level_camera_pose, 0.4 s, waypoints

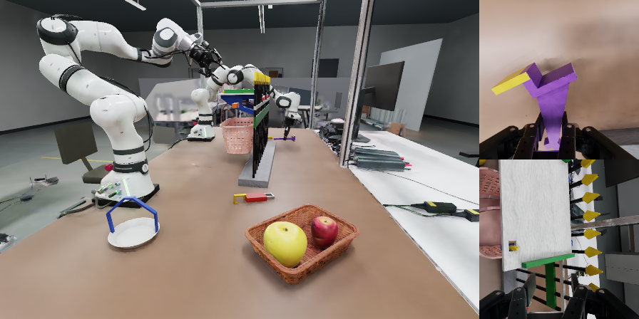R -97 -59 1212, 78 63 -4, 62 -77 -14, 52. L 363 406 1742, -16 98 7, -30 1 -95, 26. Camera 454, 0 32 95, 100 0 0
R476485553578563496562423486052 L591602685484598507470501405026

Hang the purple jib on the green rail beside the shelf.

L590591686483598509469503405000
